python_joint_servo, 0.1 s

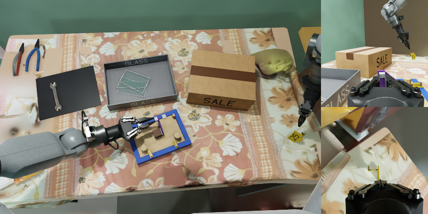R joints 60 61 -159 62 -109 22 80, 399 -491 78, -46 -4 -89, -70 63 34, 0. L joints -29 -36 111 -99 -71 -44 15, 436 43 79, 32 -94 -9, -95 -32 0, 14. Camera 117 26 916, 41 -1 -91, -4 -100 0
right.servo_j([1.048, 1.068, -2.771, 1.084, -1.894, 0.381, 1.388])
right.gripper.move(0.000)
left.servo_j([-0.513, -0.624, 1.932, -1.734, -1.248, -0.762, 0.264])
left.gripper.move(0.014)

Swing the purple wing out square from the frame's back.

left.gripper.move(0.011)
